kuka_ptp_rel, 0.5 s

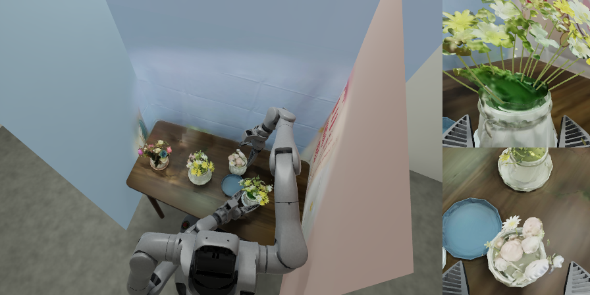R joints 44 9 163 -54 119 38 72, 572 -87 149, -14 35 -93, 92 39 0, 119. L joints 102 15 31 -128 9 21 -13, 372 -144 44, 65 -69 -31, -72 -69 0, 103. Camera -145 -8 1384, 52 4 -85, 11 -99 2

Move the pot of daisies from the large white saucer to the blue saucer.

R: GRIP(118.3)
L: PTP_REL {A1 2.25, A2 1.30, A3 -0.73, A4 -2.08, A5 0.23, A6 -0.38, A7 0.28}
L: GRIP(105.5)
